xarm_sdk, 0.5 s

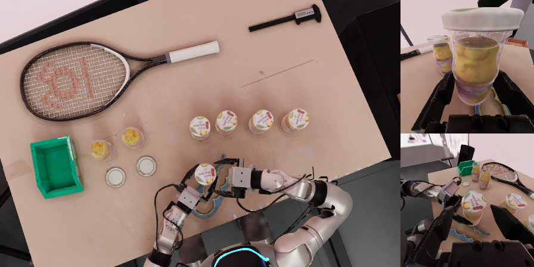R 241 -27 182, 34 84 -42, 92 -39 -2, 71. L 260 -4 95, 61 -78 -8, -79 -62 1, 60. Camera 250 20 1392, 10 -3 -99, -32 -95 0
right.set_servo_cartesian([240.8, -27.2, 181.6, -177.5, -65.1, 64.9])
right.set_gripper_position(733)
left.set_servo_cartesian([260.2, -3.5, 94.7, 171.5, -85.3, -43.4])
left.set_gripper_position(626)

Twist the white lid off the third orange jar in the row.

right.set_servo_cartesian([258.5, 4.0, 161.3, -177.5, -64.6, 64.2])
right.set_gripper_position(713)
left.set_servo_cartesian([260.4, -3.6, 95.0, 171.5, -85.3, -43.4])
left.set_gripper_position(459)
